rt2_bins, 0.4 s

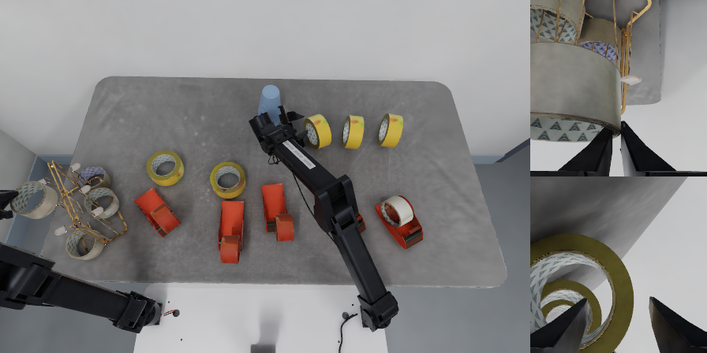R 574 -133 90, 66 -64 -39, 69 33 64, 45. L 265 617 219, 68 -20 -70, 24 97 -4, 5. Camera 0 1 907, 42 -1 -91, 1 -100 1

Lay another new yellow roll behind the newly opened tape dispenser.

0 142 114 120 127 130 126 253 129 128 93 125 122 114 255
